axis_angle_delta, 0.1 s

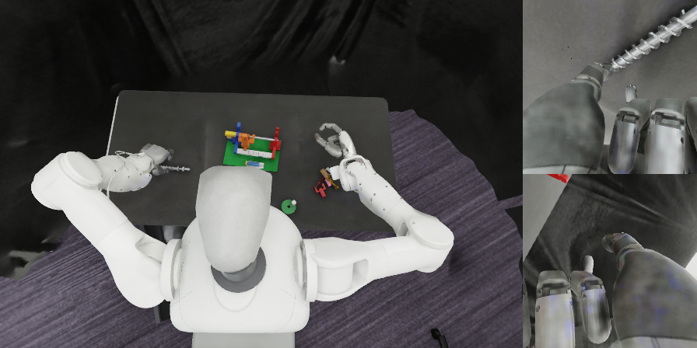R 476 -279 178, 48 85 -23, -79 53 30, 28, tips -39 -81 196, -36 -114 195, -17 -77 100, 3 -78 93, 23 -84 83. L 407 305 49, 2 1 -100, 100 -9 2, 32, tips -46 74 198, -43 115 198, -20 75 101, 1 77 96, 18 80 85. Camera -9 -42 1240, 30 -2 -95, -2 -100 1

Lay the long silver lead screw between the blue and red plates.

right position: 0.0 -0.4 0.1; rotation: 0.67 -0.50 -0.55 0.1; gripper: 3.0; thumb: 0.0 -0.1 0.0; index: 0.0 0.1 0.0
left position: -0.1 0.2 -0.1; rotation: -0.11 -0.87 -0.49 0.1; gripper: 3.5; thumb: 0.0 0.0 0.0; index: 0.0 0.0 0.0; ring: 0.0 0.0 0.0; little: 0.0 0.0 0.0
